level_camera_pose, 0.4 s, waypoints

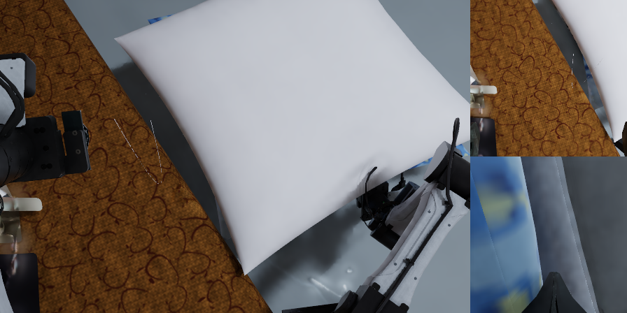R 301 1096 295, -22 64 73, 12 76 -64, 0. L -246 499 192, -4 87 49, 99 -1 10, 98. Camera 1264, -2 95 32, 100 2 0
R575774324478564573512576436000 L439625298496587549599499510098

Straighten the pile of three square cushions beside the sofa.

R576768333472556578517583447000 L440637305501585553600497502018
